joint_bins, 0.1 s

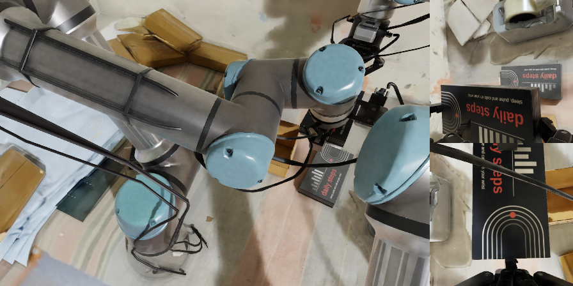R joints 120 -45 35 -73 -88 18, 584 189 248, -13 -3 -99, -20 98 -1, 1. L joints 27 -117 133 -118 -53 -161, 411 147 249, 61 12 -78, -76 -17 -62, 88. Camera -117 -1 702, 49 47 -73, 69 -72 0

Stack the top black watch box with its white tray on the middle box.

126 126 136 122 128 126 0 129 135 129 119 128 129 254
